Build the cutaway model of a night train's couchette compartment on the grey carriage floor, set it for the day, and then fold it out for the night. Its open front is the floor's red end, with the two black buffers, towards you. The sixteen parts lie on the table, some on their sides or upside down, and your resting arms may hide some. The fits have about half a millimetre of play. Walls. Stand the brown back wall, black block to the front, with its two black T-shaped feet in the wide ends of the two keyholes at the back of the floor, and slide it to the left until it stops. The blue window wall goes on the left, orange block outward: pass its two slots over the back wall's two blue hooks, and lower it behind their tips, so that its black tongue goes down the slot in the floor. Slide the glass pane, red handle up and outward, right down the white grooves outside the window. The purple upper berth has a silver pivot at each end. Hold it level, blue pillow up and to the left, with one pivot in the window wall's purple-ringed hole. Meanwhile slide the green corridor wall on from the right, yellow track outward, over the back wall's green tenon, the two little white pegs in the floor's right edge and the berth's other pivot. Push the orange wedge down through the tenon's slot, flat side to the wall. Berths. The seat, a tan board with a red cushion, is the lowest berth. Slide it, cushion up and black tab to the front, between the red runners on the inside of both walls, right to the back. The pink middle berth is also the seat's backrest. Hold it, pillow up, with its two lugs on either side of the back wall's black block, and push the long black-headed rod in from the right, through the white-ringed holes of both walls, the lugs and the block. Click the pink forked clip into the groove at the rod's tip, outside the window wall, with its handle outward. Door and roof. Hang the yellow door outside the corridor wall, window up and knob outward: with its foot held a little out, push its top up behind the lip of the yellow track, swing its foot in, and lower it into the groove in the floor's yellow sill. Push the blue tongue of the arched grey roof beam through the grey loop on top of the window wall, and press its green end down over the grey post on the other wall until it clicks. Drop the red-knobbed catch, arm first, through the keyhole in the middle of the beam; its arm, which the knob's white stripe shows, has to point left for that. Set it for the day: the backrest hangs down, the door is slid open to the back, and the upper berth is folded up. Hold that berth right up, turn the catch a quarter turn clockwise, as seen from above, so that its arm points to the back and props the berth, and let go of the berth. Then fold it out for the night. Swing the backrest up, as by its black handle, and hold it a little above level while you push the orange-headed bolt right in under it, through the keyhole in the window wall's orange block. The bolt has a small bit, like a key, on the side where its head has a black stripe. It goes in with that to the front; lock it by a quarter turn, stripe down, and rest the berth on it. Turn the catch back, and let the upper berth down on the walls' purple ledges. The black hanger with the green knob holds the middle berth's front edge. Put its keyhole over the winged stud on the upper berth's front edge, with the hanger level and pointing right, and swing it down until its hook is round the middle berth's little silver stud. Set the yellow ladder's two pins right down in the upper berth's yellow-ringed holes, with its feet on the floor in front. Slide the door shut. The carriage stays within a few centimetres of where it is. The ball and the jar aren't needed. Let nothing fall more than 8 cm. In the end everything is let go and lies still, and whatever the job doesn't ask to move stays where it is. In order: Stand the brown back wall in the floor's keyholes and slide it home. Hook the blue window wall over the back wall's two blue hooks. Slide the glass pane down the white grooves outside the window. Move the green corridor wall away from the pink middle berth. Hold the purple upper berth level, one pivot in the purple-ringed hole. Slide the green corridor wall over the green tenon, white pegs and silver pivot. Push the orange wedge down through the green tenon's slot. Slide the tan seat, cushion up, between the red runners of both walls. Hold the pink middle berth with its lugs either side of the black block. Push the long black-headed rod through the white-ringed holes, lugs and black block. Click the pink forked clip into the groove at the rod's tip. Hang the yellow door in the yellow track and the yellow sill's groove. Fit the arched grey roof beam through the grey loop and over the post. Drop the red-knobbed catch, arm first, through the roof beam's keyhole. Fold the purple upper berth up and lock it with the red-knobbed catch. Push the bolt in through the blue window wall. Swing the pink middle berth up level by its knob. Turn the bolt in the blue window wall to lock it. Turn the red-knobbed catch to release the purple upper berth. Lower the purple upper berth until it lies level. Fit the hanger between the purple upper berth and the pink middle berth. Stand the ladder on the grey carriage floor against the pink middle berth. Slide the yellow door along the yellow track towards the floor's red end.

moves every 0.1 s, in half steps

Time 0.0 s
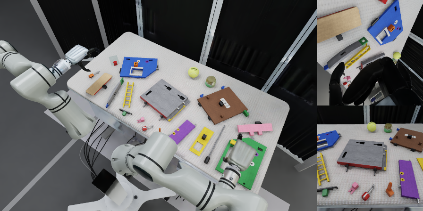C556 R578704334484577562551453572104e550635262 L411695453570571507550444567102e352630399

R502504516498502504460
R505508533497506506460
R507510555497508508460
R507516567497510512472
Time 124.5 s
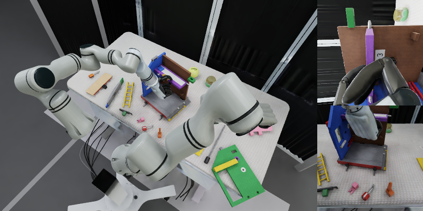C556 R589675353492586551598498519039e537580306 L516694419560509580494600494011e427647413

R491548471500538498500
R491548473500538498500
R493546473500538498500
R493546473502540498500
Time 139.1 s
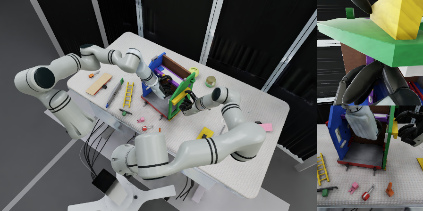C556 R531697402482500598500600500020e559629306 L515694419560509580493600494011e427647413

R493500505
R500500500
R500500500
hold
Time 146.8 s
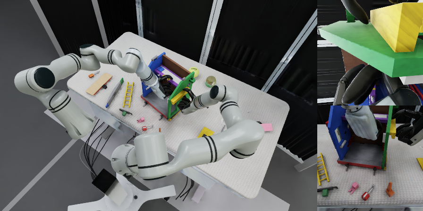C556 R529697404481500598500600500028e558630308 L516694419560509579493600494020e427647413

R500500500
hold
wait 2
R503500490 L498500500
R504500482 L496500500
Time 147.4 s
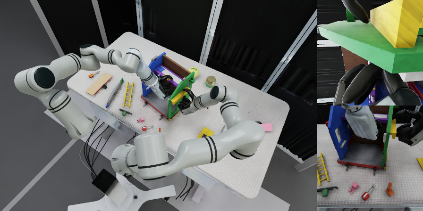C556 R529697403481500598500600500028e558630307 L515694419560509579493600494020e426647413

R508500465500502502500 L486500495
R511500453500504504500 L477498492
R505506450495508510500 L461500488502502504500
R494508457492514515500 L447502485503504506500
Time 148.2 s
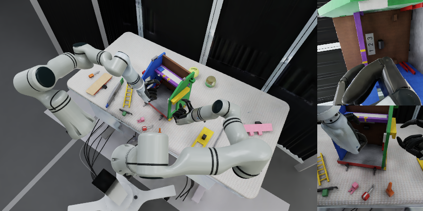C556 R526700390496506600479598493030e559632295 L498698414566512574481598501020e419647416

R480512480488516521500 L442524492510514521500
R478512482490514519500 L444524494508512521500
R478514480490514519500 L446524499508512521500
R476514478488518523500 L440528502512516523500
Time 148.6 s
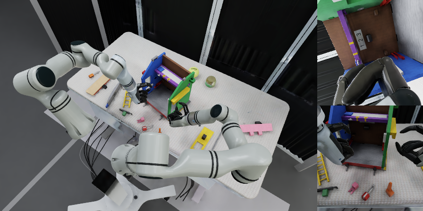C556 R521702385508515598462592489030e559634292 L486704413571518568465593512020e416646418

R480512482490514517500 L451522505508512519500
R480512482490514519500 L452522513508510521500
R476514478487518525500 L446526521510512525500
R480510482492514519500 L456522520508508521500
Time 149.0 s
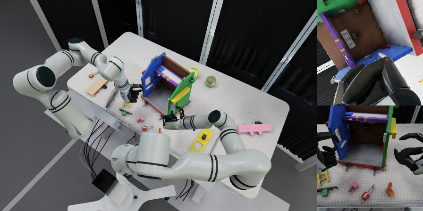C556 R517704382514523596449585487030e559637289 L477708416573525563454587519020e414644419

R482510482492514517500 L455520524508508521500
R478514480488518523500 L447526527510512525500
R480512482490512519500 L457520524508506519500
R482512482492512519500 L457520524508506519500
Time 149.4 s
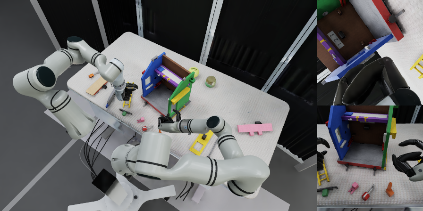C556 R514706379520531593437577488030e558640286 L469712420573532560444578528020e413643419

R478514478490518523500 L449524529510510525500
R480512482490514519500 L455518526508506521500
R481510484492512519500 L457514528504506520500
R480512482490516523500 L448516535503510526500
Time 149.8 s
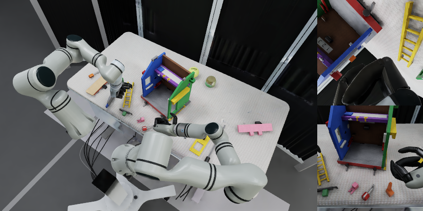C556 R510708376525540588425566491030e556644282 L459716425572542556434566535020e412641420

R482512480490514519500 L450512535504506522500
R482514482492512519500 L450510535502506522500
R482518480492514523500 L446510541501508526500
R484518480492512521500 L450508539502504524500
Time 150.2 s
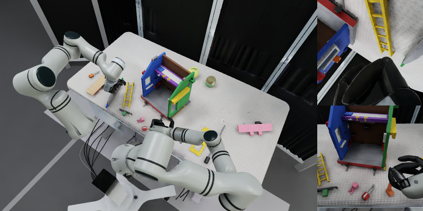C556 R506711372526549583416553495030e553649277 L449719433566553552426553541020e410638421

R486522479496510524500 L448508537502504524500
R486528477497510528500 L446508541501508526500
R488526477495508526500 L450508539502506524500
R486526479495506526500 L450508539502504524500
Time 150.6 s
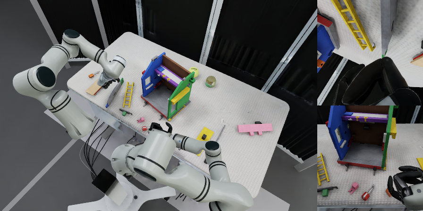C556 R504716368522555581408538500030e547657273 L439721440558565549419539545020e410636421

R486530477495508528500 L446508541501508526500
R486526477495508526500 L450506539502506524500
R486526477497508528500 L458506534502504520500
R486530479497508530500 L465506527502506516500
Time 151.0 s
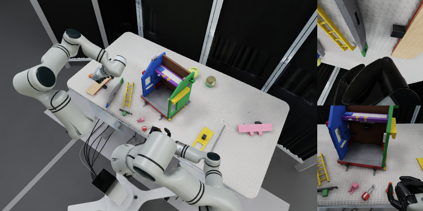C556 R502722364516560578402520505030e541665271 L429722448549573547416524549020e410635422

R486526480497506526500 L472508519501504514500
R489522489498504518500 L485506511499502508500
R493522493499504512500 L495504506
R494520495499502510500 L498502502500502502500
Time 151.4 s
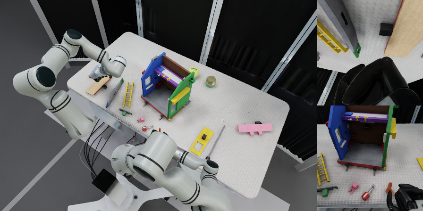C556 R501727362512562577401509508030e537670272 L426723450546576546416520551020e410636421

R494516495499500508500 L496502502
R494512497499500506500 L496502502
R496510500
R498510502
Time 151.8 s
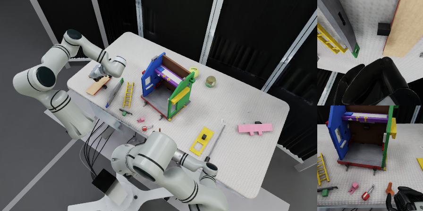C556 R500730362510563577401505509030e535673274 L425723450545576547416519551020e410636421

R498512504
R498508504
R498504502
hold
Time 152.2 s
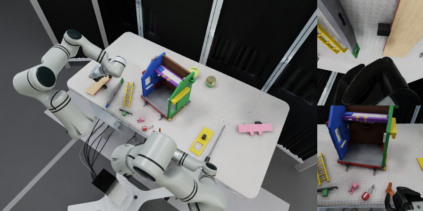C556 R500731363510563577401505509030e535674276 L425723450545576546416519551020e410636421

hold
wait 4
R502512504
R503524506
R501524508
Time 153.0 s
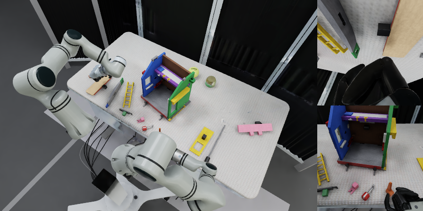C556 R501734363510563577401505509031e534675278 L425723450545576546416519551020e410636421

R497512506
R499508506
R502512504
R500512504
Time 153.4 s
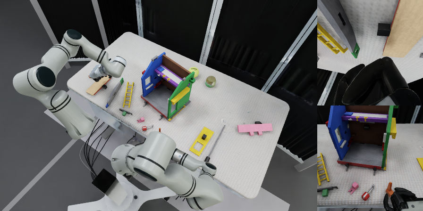C556 R501737364510563577401505509031e534677282 L425723450545576546416519551020e410636421

R498512504
R499512506
R499512506
R500506504
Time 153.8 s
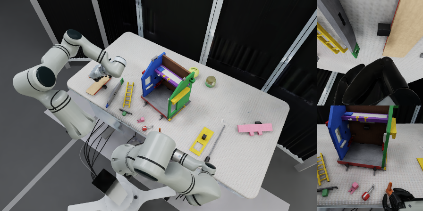C556 R501739365510563577400505508031e533678284 L425723450545576546416519551020e410636421

hold
hold
R500500500500500502465
R500500500500500502465
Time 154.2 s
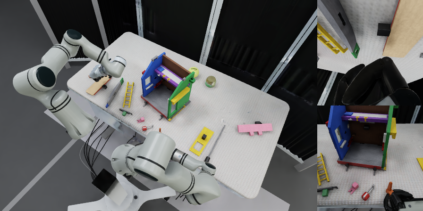C556 R501739365509563577400505508016e533678285 L425723450545576546416519551020e410636421

R500498502500500502489
R500498500500500500489
R500500500500500500488
hold
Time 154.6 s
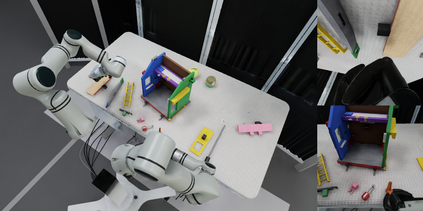C556 R501739365509563577400505508016e533678285 L425723450545576546416519551020e410636421

hold
hold
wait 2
R500490500
R500480500
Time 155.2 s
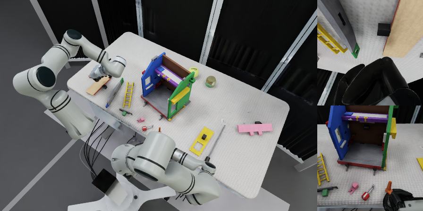C556 R500737366508563577400504508016e533678284 L425723450545576546416519551020e410636421

R508468503502502496490
R514458505505504492490
R528464517510506485490
R539476528514508477490
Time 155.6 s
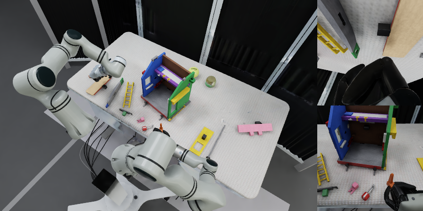C556 R503730368515558580401510511016e535675278 L425723450545576546416519551020e410636421

R547486537519510470490
R550490541519510468490
R553490537518510466490
R549484537518510466490
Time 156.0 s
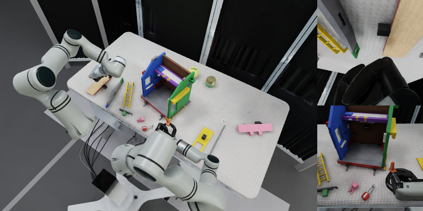C556 R513727377531540586407531520016e535674277 L425723450545576546416519551020e410636421

R547482529514512465490
R548480523512512463490
R548480519510512461490
R549480517510514463490
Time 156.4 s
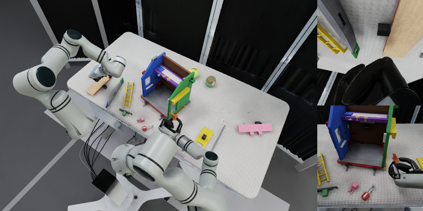C556 R521722382546522586420551530016e534673273 L425723450545576546416519551020e410636421

R547478517510514463490
R547478517508514463490
R546476519508514463490
R544478519510514461490
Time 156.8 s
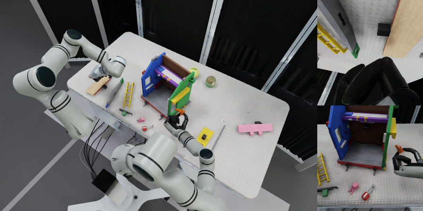C556 R530717386558503582439568541016e534671269 L425723450545576546416519551020e410636421

R543478516510512463490
R543478516510512463490
R544474519510512463490
R542474518510512463490
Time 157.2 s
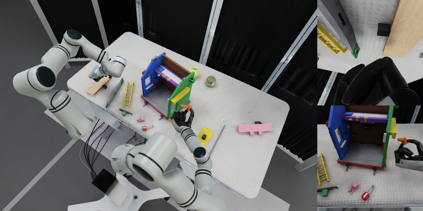C556 R539712390563481576462578551016e535671269 L425723450545576546416519551020e410636421

R543464516510508461490
R543456514508504461490e537468510
R545448513508502459490e533472507
R541444512508498457490
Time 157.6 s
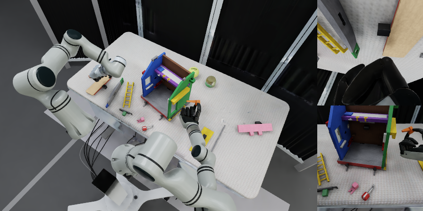C556 R548704393557460572486582556016e539667270 L425723450545576546416519551021e410636421

R545444513508498457490
R545446511508500459490
R537448510508500461490
R529452509508500461490
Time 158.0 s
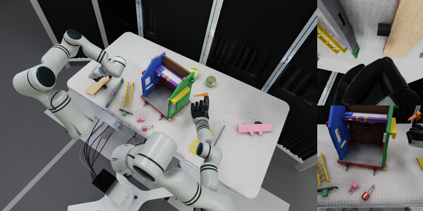C556 R556692395542441569510579561016e538668271 L425723450545576546416519551021e410636421

R513462509506500460490
R501466510506500460490
R491470511508500461490
R489470511508500461490
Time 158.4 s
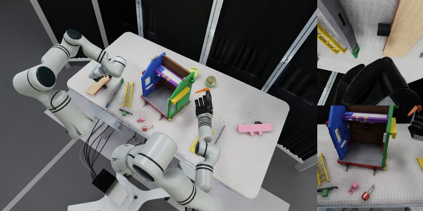C556 R556686398522429567531570564016e532674272 L425723450545576546416519551021e410636421

R489468509508500461490
R489466509508500461490
R489468511508500461490
R489468511510500461490
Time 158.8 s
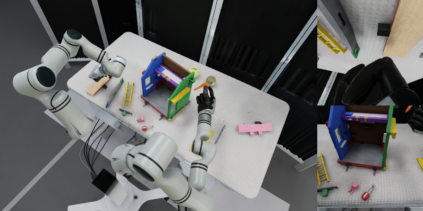C556 R553679400497422562551552568016e527679275 L425723450545576546416519551021e410636421

R491468509508500463490
R489466511508500463490
R487466513508498461490
R487468513508498461490
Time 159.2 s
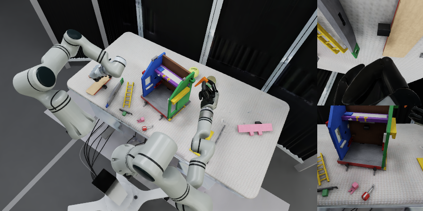C556 R551673402477422559561535571016e526681277 L425723450545576546416519551021e410636421

R489468511508500461490
R489468511510500461490
R487468511508498461490
R487466511508498461490
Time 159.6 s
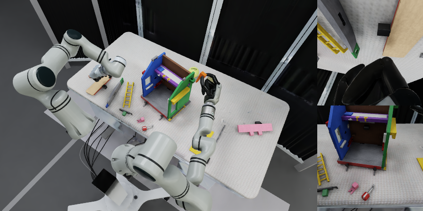C556 R548667405455429554568513572016e526682281 L425723450545576546416519551021e410636421

R487472513508500463490
R484480515507500467490
R482492514504498480490
R487502513503498492490
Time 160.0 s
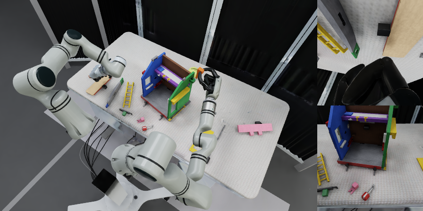C556 R545664408442437552568497573016e526682284 L425723450545576546416519551021e410636421

R489508511500500496490
R489506509500500496490
R493502505
R495504506
